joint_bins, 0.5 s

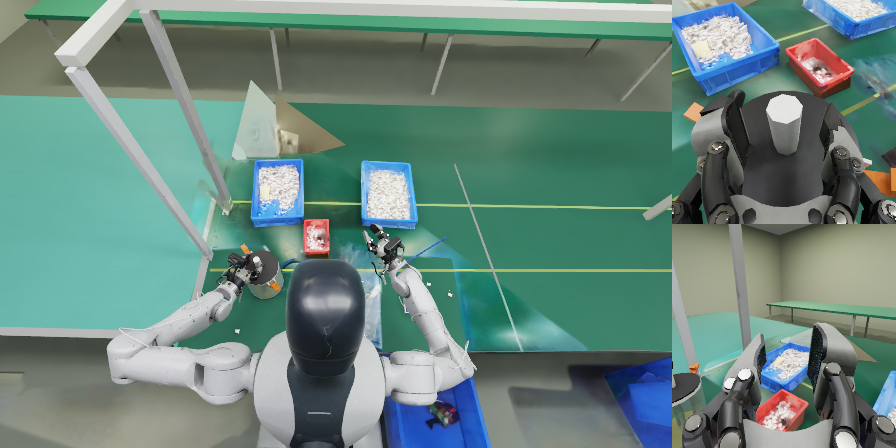R joints -68 -46 68 -104 -43 -17 -15, 515 -158 428, 68 61 40, 67 -74 0, 38. L joints 46 -9 -12 -108 20 6 27, 462 295 236, 87 -44 -21, -45 -89 -1, 61. Camera -108 -20 1408, 55 -1 -84, 2 -100 2

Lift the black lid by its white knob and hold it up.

128 128 128 128 128 128 128 80 127 121 128 134 129 128 126 128
